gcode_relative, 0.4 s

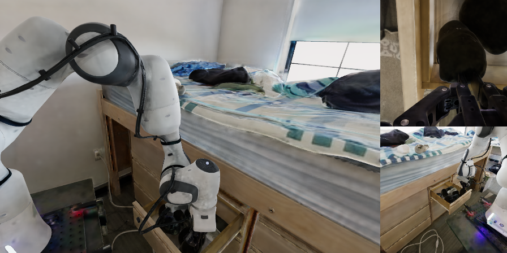R 489 -173 -478, -1 1 -100, 97 24 -1, 13. Camera 201 -520 176, 50 77 -40, 85 -52 6

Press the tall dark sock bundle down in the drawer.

G91 G1 X-2.3 Y3.9 Z-7.7 A0.0 B0.0 C0.0 S13.8
